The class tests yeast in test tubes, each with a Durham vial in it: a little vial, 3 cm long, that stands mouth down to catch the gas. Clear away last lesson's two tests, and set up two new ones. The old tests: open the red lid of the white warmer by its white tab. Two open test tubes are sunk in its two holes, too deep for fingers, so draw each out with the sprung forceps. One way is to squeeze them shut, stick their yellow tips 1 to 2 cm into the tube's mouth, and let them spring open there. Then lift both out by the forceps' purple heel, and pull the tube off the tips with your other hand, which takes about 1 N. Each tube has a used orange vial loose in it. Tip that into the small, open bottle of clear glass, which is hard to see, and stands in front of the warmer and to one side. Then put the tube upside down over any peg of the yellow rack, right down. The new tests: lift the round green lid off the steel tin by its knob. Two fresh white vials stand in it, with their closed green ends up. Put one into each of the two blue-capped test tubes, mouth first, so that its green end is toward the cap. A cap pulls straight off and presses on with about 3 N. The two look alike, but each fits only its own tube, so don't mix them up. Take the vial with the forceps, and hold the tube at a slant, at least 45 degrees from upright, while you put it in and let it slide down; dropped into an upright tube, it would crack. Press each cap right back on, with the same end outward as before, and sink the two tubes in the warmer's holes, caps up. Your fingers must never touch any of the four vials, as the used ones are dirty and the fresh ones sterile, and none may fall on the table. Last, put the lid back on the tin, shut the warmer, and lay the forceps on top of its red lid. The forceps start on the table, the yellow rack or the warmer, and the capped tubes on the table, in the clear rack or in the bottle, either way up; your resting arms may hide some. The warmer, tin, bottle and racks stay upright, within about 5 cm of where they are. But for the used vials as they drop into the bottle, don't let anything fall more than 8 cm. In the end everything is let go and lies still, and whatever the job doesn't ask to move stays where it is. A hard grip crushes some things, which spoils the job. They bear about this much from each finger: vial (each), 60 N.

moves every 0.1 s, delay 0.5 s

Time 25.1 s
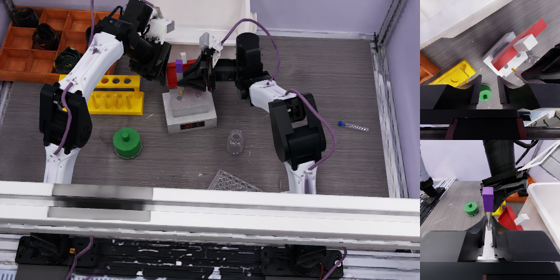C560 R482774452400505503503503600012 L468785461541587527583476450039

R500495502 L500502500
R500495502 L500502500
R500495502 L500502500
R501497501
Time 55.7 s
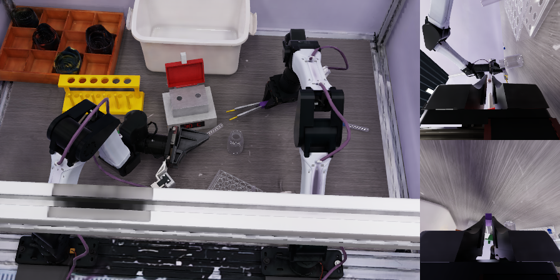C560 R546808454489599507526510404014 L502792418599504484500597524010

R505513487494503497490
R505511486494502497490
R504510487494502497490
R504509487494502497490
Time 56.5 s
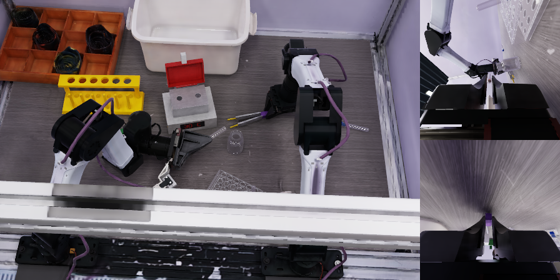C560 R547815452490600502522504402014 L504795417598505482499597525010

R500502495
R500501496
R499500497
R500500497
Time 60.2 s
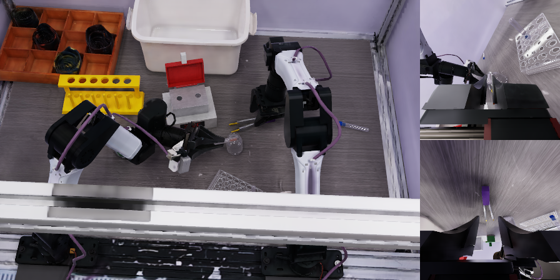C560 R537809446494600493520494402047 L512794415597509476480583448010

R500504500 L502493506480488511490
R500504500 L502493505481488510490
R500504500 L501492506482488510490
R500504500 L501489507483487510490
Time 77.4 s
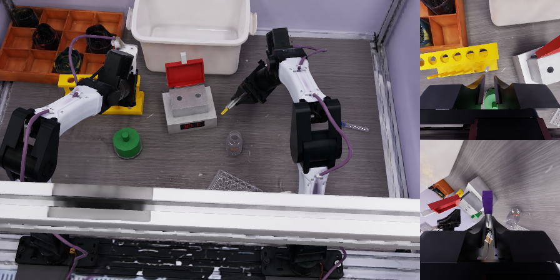C560 R520790450451583527567555451012 L448794454510572568598504482024

R465454503555463510490 L548499484519537505500
R465454502557463510490 L541494491518530502500
R466455501558464509490 L529490499514519499500
R467459499558465508490 L519490501510511498500
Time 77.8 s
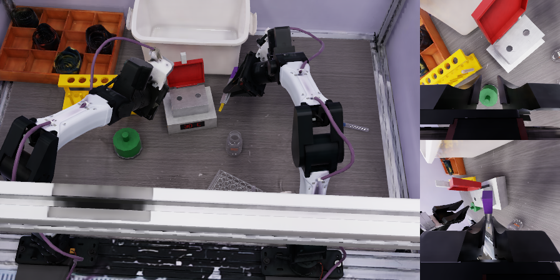C560 R514783452433565535568573495012 L465791444531570564580517442039

R468463497557467508490 L513491502506506497500
R469467497557468507490 L511494500504505498500
R471475496554470507490 L509495499503504498500
R472483496552472506490 L509496499503504498500
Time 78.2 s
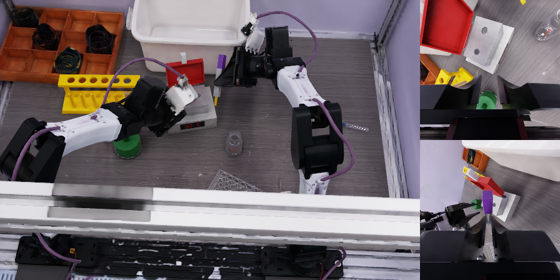C560 R507776455418544536557570544012 L476795437547567558554530421039

R478496495541477505490 L507496499502502498500
R483505493532482504490 L506497499
R488513492521488503490 L504498499
R491520491514491503490 L502499499
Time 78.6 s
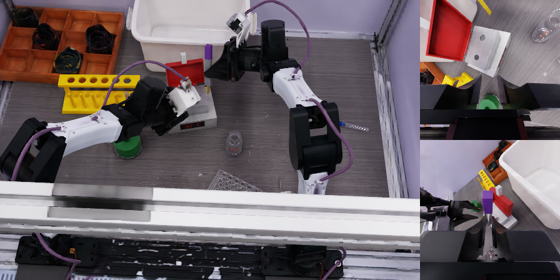C560 R500767456407523528535541584012 L478793438550564558550534420039

R492518492510493502490
R493514492508494502490
R493506492507495502490
R493501491507495502490
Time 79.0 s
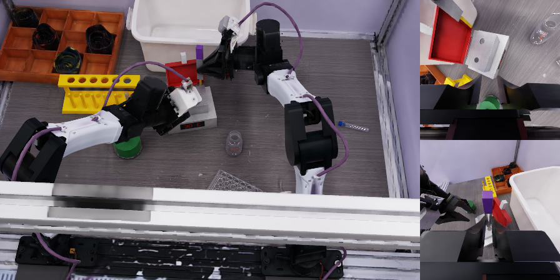C560 R495767458402512517518512598012 L480793438552562558549535420039

R494500491506495501490
R494501490504495501490
R494502490504495501490
R494502490503495501490
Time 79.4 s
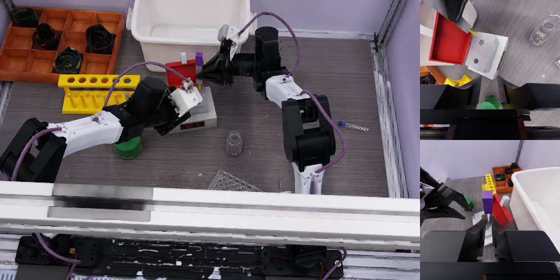C560 R495772458402510515516507599012 L480792438553562558548535420039

R494501491503496501490
R496500494502497501490
R498498497
R500497500
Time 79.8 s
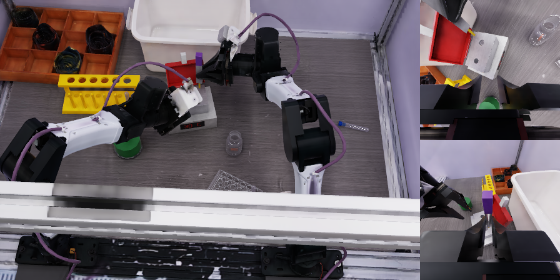C560 R494772458401509515515504599012 L480792438553562558548535420039

hold
hold
hold
hold
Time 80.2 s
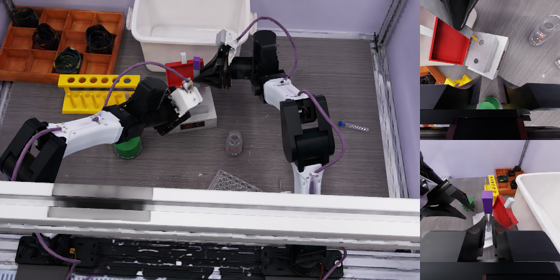C560 R493773455401508511511503599012 L480792438553562558548535420039

R503501500500501500490
R505501500501502500490
R505504499
R506504498503502500490
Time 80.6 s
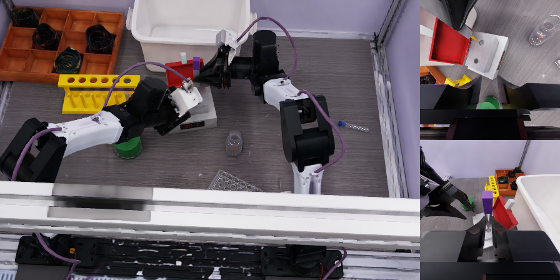C560 R493773455401508510510501599012 L480792438553562558548535420039

R506500499504502500490
R506499500504502500490
R505497502505502500490
R505496503504502500490
R505495503503502500490
R505495503503502500490
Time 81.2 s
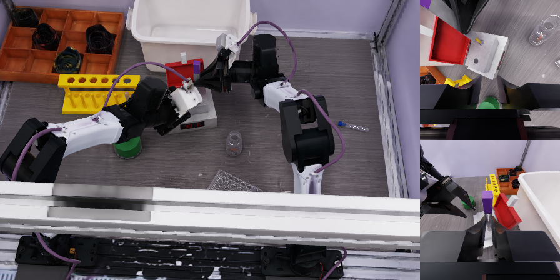C560 R493776454401508510510502599012 L480792438553562558548535420039

R505495503503502500490
R505495503502502500490
R505494503502502500490
R505494503502502500490
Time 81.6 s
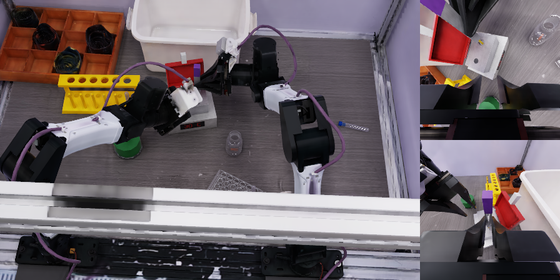C560 R493777453401508510510501599012 L480792438553562558548535420039

R504494503
R502495502
R502495502
R502495502
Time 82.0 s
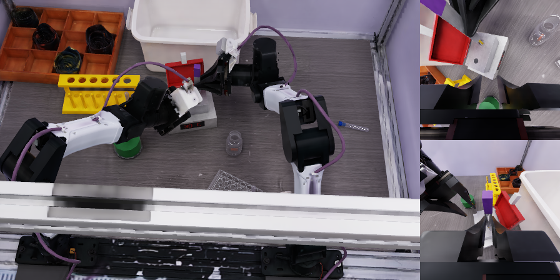C560 R493777453401508510510500599012 L480792438552562558549534420039

R502495501
R501496501
R501497501
hold
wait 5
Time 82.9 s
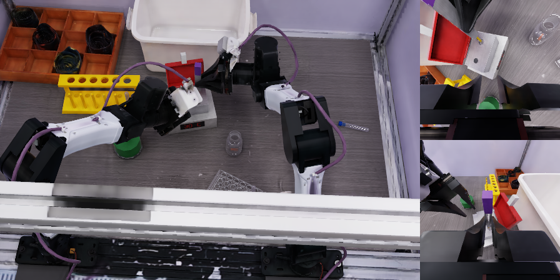C560 R494775453401507511511499599012 L480792438552562558549534420039

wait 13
R498502499
R496503498
R497504499
R498505499
R499507500498500500490
R498509500
R498511500
R498513501497500500490
R498515501497500499490
R498517501496500499490
R498519501496500499490
R498520502495500499490
R498519502495500499490
R498518501496500499490
R498515501496500500490
R498513501497500500490
R499513501497500500490
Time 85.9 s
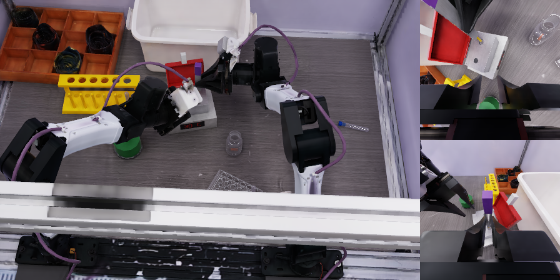C560 R494776454401508512512499599012 L480792438552562558549534420039

R498512501
R498511501
R498510500
R499506500
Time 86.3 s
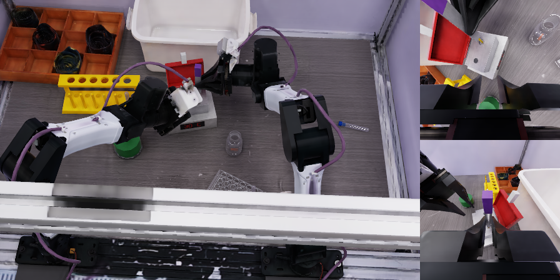C560 R494778454401508512512500599012 L480792438552562558549534420039

hold
hold
hold
hold
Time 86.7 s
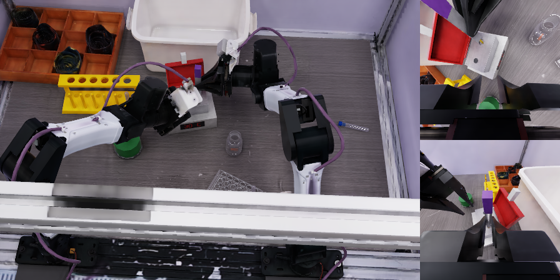C560 R494780454401508512512501599012 L480792438552562558549534420039

hold
R500501499500499500519
R500501499500499500519
R500500499500499500517
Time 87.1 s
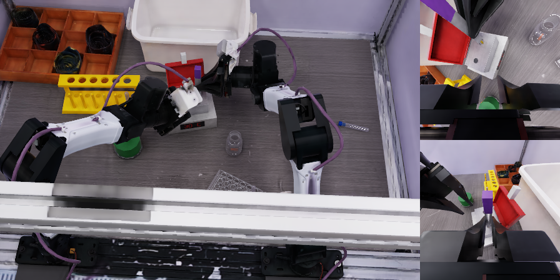C560 R494781454401508512512503599012 L480792438552562558549534420039

hold
hold
hold
hold
R500498499
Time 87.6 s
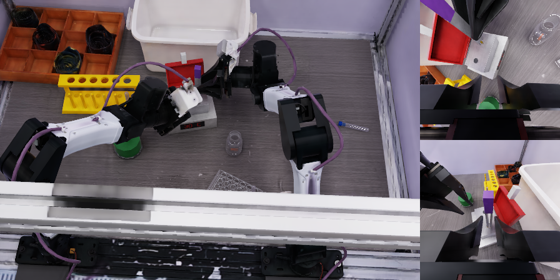C560 R494781454401508512512503599029 L480792438552562558549534420039

R500495499
R499489499
R499481499
R499471500
R498460501
R498453501504500500500
R498449500505500501500
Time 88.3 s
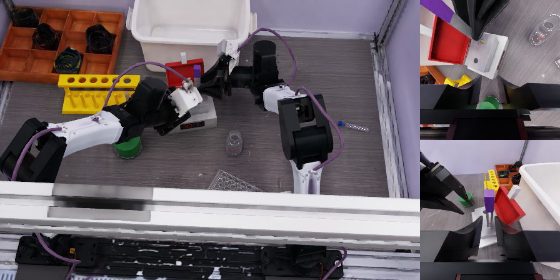C560 R494781454401509512512503599030 L480792438552562558549534420039

R498453499505500501500
R498460499505500501500
R498469498504500500500
R498474498504500500500
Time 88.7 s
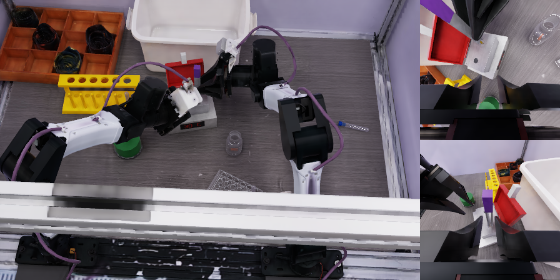C560 R494780454401510511512507599030 L480792438552562558549534420039

R498475498504500501500
R497474499506500501500
R497473500506500501500
R497473500506500501500
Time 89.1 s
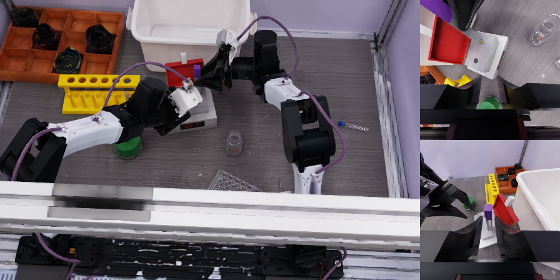C560 R494773455401510512512506599030 L480792438552562558549534420039

R498474500506500501500
R498481499504500501500
R498493499
R499503500
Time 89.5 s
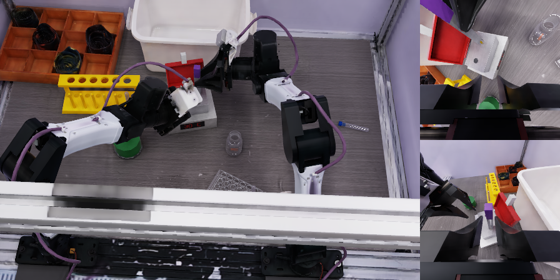C560 R494774454401510511512508599030 L480792438552562558549534420039

R499508501
R500507502
R500507502
R500507502
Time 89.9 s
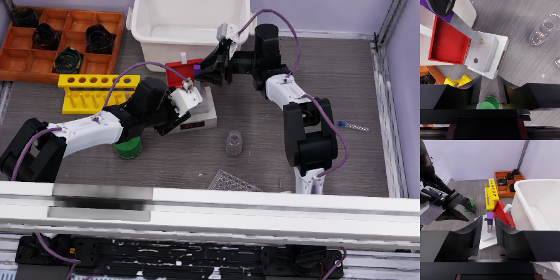C560 R493766454401508512512502599030 L480792438552562558549534420039

R500507502
R500507502
R500507502
R500507502
R500505501
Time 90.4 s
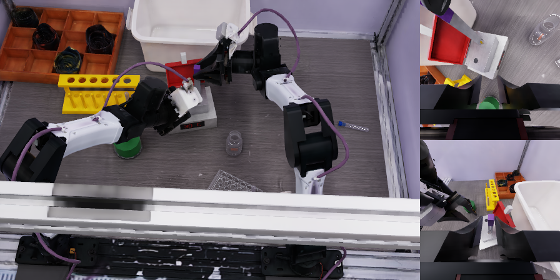C560 R493765454401508511512502599030 L480792438552562558549534420039

R500503501
hold
hold
hold
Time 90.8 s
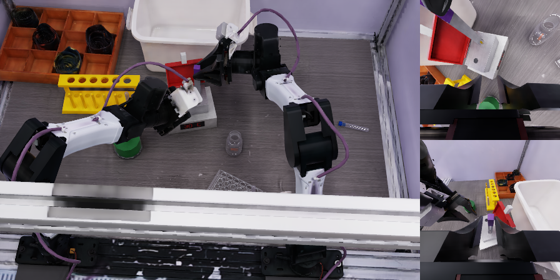C560 R493766454401508512512502599030 L480792438552562558549534420039

R500500500501500500495
R500500500501500500495
R500500500501500500495
R501500500501500500495
R500500499500500500495
R500500499500500500495
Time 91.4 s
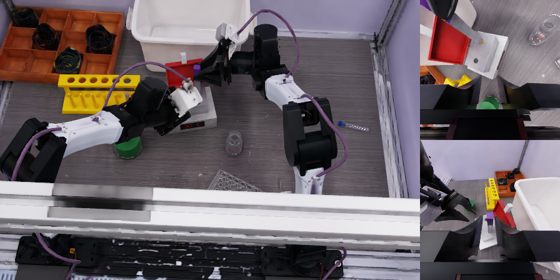C560 R493767455401509512512503599029 L480792438552562558549534420039

R500500499500500500495
R501501499500500500495
R500501499500500500495
R500501499500500500495
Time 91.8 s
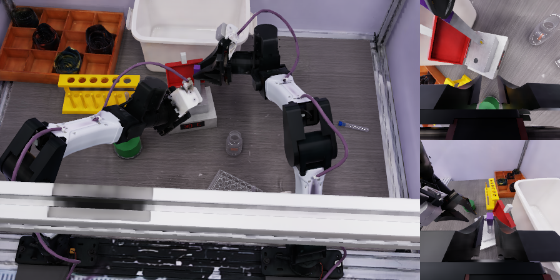C560 R493767455401508512512503599023 L480792438552562558549534420039

R501501499500500500495
R501501499499499500495
R500501498499499500495
R500501498499499500495
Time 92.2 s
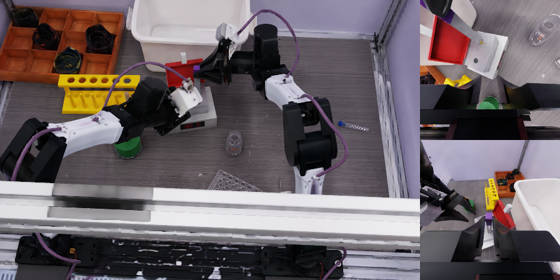C560 R493767455401508512512502599016 L480792438552562558549534420039

R502500499499500500508
R503498500
R503495500
R503492500
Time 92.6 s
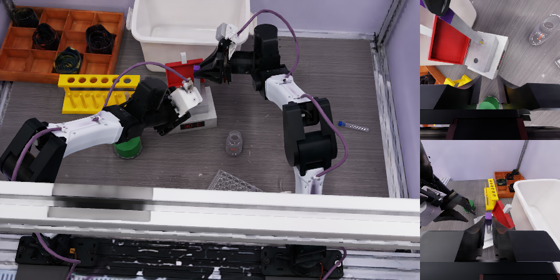C560 R493767455401508512512502599014 L480792438552562558549534420039

R503486500
R503480500
R503473500
R503467500
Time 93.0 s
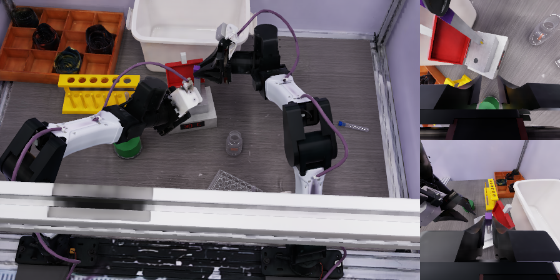C560 R493767455401508512512502599014 L480792438552562558549534420039

R503461499
R503457498
R503454497
R503451496
R503449495
R503448495503500501500
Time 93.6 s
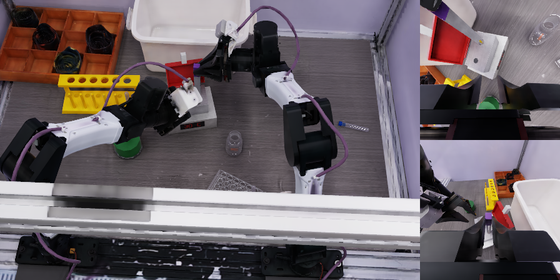C560 R493765455401509512512504599014 L480792438552562558549534420039

R503449495503500501500
R503450495503500501500
R503456494503500501500
R503460494503500501500
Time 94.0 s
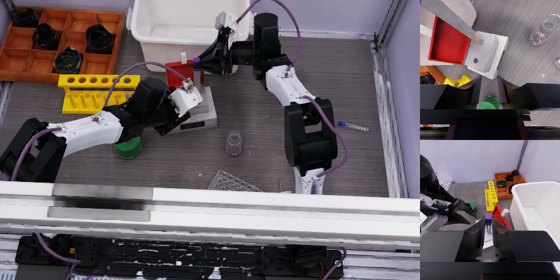C560 R493759456401510512513505599014 L480792438552562558549534420039

R503466493504500501500
R503469494504500501500
R503472494504500501500
R503472494505500501500
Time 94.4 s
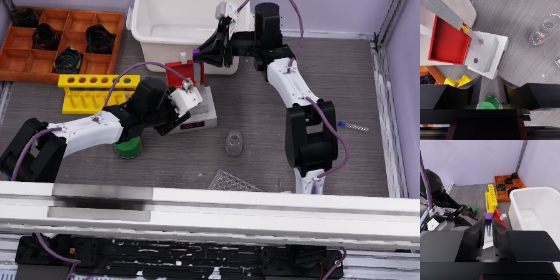C560 R493751457401510512513506599014 L480792438552562558549534420039

R503472494505500501500
R503472494505500501500
R503474495505500501500
R503480496504500501500
